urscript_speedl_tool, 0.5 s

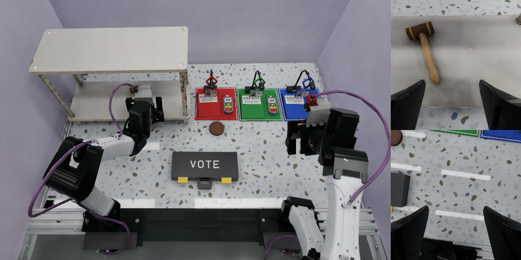R 307 724 373, -10 68 73, 99 0 13, 75. L -203 850 589, -4 32 95, 100 2 3, 78. Camera 964, -2 87 50, 100 2 0

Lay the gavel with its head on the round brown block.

speedl(in_tool([0.000, 0.000, 0.000, 0.00, 0.00, 0.00]), a=5) # right
rq_move(32) # right
speedl(in_tool([0.017, -0.052, 0.115, 0.34, -0.12, -0.09]), a=5) # left
rq_move(25) # left
